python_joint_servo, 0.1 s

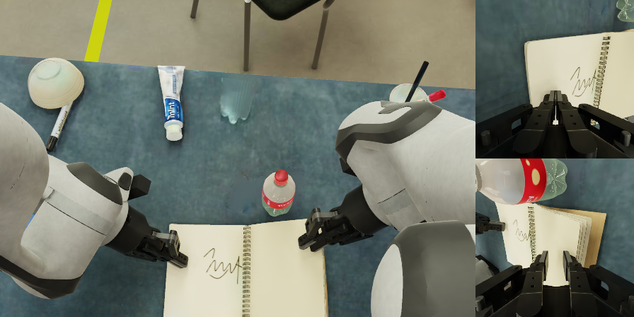R joints 12 4 -18 -156 48 129 -98, 315 -181 79, -21 58 -78, 3 -80 -60, 20. L joints 4 16 -20 -155 -76 142 16, 288 53 25, -18 -64 -75, 1 -76 65, 1. Camera 48 -63 1008, 41 2 -91, 4 -100 0
right.servo_j([0.208, 0.071, -0.309, -2.716, 0.836, 2.255, -1.703])
right.gripper.move(0.020)
left.servo_j([0.064, 0.273, -0.342, -2.712, -1.333, 2.482, 0.284])
left.gripper.move(0.001)

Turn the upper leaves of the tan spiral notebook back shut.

right.servo_j([0.217, -0.017, -0.303, -2.755, 0.791, 2.232, -1.623])
left.servo_j([0.059, 0.324, -0.340, -2.687, -1.339, 2.502, 0.295])
left.gripper.move(0.000)
